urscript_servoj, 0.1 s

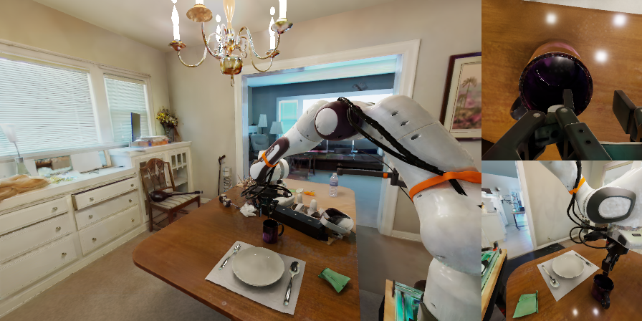R joints -25 40 0 -94 1 136 46, 626 -292 137, 1 1 -100, 96 28 1, 42. Camera 147 516 627, 60 -77 -21, -79 -61 -1
servoj([-0.4426, 0.6935, 0.0045, -1.6487, 0.0228, 2.3780, 0.8110])
rq_move(131)

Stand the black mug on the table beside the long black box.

servoj([-0.4498, 0.7114, 0.0025, -1.6242, 0.0147, 2.3662, 0.7901])
rq_move(132)
